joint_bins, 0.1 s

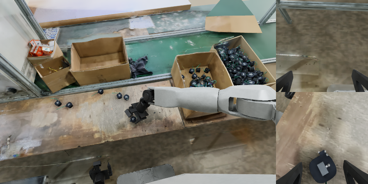R joints -49 -32 92 78 -13 -8 49, 459 22 27, -22 52 -83, 92 38 -1, 60. L joints -28 5 3 -68 4 -4 4, 261 288 -215, 69 0 -72, 1 -100 0, 89. Torso joints -155. Base. Head -12 58. Camera 167 47 837, 50 -10 -86, -21 -98 -1

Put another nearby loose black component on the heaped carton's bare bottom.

131 128 124 127 130 128 129 57 128 128 128 128 128 128 128 252 128 128 128 128 128 128
